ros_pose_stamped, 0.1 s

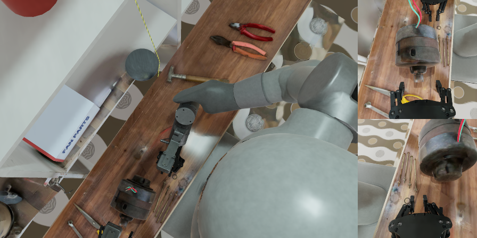R 206 36 54, -16 72 -68, 97 24 2, 20. L 225 274 118, 11 -57 -82, -98 -19 0, 70. Camera 156 39 1238, 9 -14 -98, -84 -55 0
right_pose: {position: {x: 0.2063, y: 0.0364, z: 0.0540}, orientation: {x: -0.562, y: -0.723, z: -0.254, w: 0.310}}
right_gripper: {position: 0.0200}
left_pose: {position: {x: 0.2252, y: 0.2738, z: 0.1183}, orientation: {x: 0.736, y: -0.606, z: 0.232, w: 0.193}}
left_gripper: {position: 0.0704}

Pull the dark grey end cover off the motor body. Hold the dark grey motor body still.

right_pose: {position: {x: 0.2253, y: 0.0402, z: 0.0774}, orientation: {x: -0.550, y: -0.714, z: -0.300, w: 0.313}}
right_gripper: {position: 0.0619}
left_pose: {position: {x: 0.2254, y: 0.2735, z: 0.1184}, orientation: {x: 0.736, y: -0.606, z: 0.232, w: 0.193}}
